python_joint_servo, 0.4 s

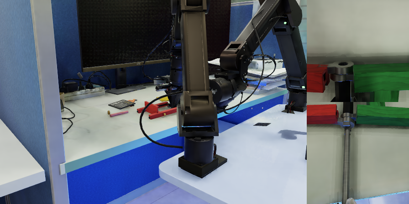R joints 83 127 86 -53 48 93, 168 65 19, 72 -14 -69, -17 -99 2, 5. L joints -43 116 82 -46 -7 -32, 313 40 17, 18 -3 -98, -17 -98 0, 11. Camera -294 702 267, 71 -65 -26, -68 -74 0
right.servo_j([1.445, 2.213, 1.507, -0.927, 0.840, 1.622])
right.gripper.move(0.005)
left.servo_j([-0.745, 2.019, 1.423, -0.804, -0.122, -0.560])
left.gripper.move(0.011)

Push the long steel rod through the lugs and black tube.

right.gripper.move(0.000)
left.servo_j([-0.737, 2.055, 1.472, -0.851, -0.102, -0.555])
left.gripper.move(0.000)
